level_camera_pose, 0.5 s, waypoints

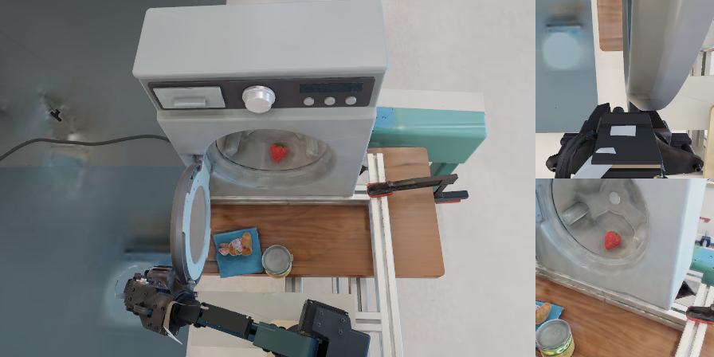R -226 696 101, -1 99 15, 100 2 -7, 28. Camera 923, -8 91 41, 100 9 0
R443674275499599515600502493028

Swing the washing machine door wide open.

R443672275499599516600502493027
